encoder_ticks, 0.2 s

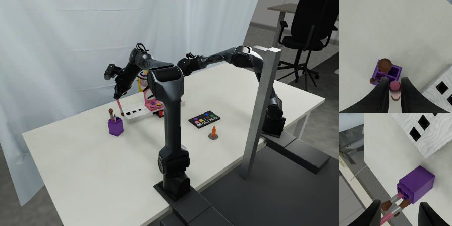R joints 9 122 -93 58 26 47, 427 125 160, 39 72 -57, -64 -23 -73, 33. L joints -16 98 -82 27 59 -70, 417 284 206, 45 32 -84, 72 -68 13, 10. Camera -481 634 722, 69 -48 -54, -58 -82 0
2150,3438,991,2703,2349,2583,33,1864,3161,1116,2357,2716,1251,10

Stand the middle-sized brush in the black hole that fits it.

2149,3449,984,2707,2344,2585,32,1889,3171,1122,2255,2713,1222,0
